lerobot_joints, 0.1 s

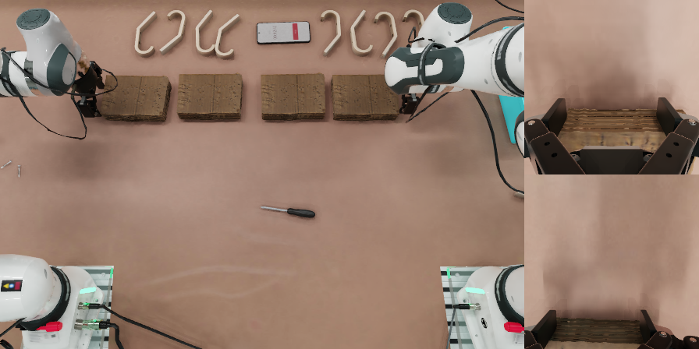R joints 39 31 -21 -121 22 150 92, 543 -354 18, 0 -1 -100, -100 1 0, 89. L joints 2 26 -3 -128 0 153 -91, 541 514 18, 0 0 -100, 100 -1 -1, 88. Camera -36 27 1046, 32 2 -95, 0 -100 -2
{"right_j1.pos": 39.0, "right_j2.pos": 30.9, "right_j3.pos": -21.0, "right_j4.pos": -121.4, "right_j5.pos": 21.8, "right_j6.pos": 149.8, "right_j7.pos": 92.4, "right_grip.pos": 100, "left_j1.pos": 2.4, "left_j2.pos": 25.7, "left_j3.pos": -2.7, "left_j4.pos": -128.1, "left_j5.pos": 0.0, "left_j6.pos": 153.2, "left_j7.pos": -90.6, "left_grip.pos": 99}

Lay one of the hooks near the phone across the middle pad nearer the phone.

{"right_j1.pos": 39.2, "right_j2.pos": 29.9, "right_j3.pos": -21.5, "right_j4.pos": -121.7, "right_j5.pos": 21.4, "right_j6.pos": 149.1, "right_j7.pos": 92.3, "right_grip.pos": 100, "left_j1.pos": 2.8, "left_j2.pos": 25.1, "left_j3.pos": -2.7, "left_j4.pos": -127.8, "left_j5.pos": 0.0, "left_j6.pos": 152.3, "left_j7.pos": -90.1, "left_grip.pos": 100}
